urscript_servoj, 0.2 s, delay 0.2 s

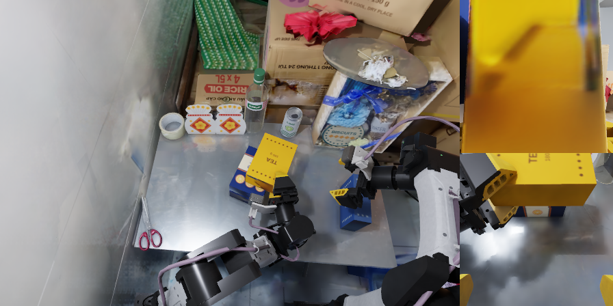R joints -20 99 91 -80 -47 -87, 340 -223 219, 27 69 -67, 93 -37 -1, 94. L joints -60 118 54 58 -70 -94, 356 -67 147, 98 18 -3, 3 -2 100, 56. Camera 53 52 866, 47 3 -88, 5 -100 -1
servoj([-0.3461, 1.7300, 1.5841, -1.4029, -0.8255, -1.5153]) # right
rq_move(0) # right
servoj([-1.0418, 2.0598, 0.9410, 1.0195, -1.2143, -1.6375]) # left
rq_move(103) # left

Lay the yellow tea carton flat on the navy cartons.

servoj([-1.0694, 2.0463, 0.8799, 1.0201, -1.2378, -1.7003]) # left
rq_move(132) # left
